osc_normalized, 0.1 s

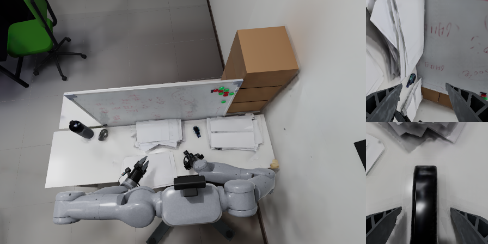R 250 -33 26, 44 25 -87, 49 -87 0, 61. L 239 231 172, 79 -53 -30, 35 -2 94, 55. Camera 39 19 1357, 34 -2 -94, -8 -100 -1

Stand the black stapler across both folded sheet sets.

[-0.003, -0.002, 0.004, 0.000, 0.000, 0.000, -0.46, 0.000, 0.000, 0.000, 0.000, 0.000, 0.000, -0.37]
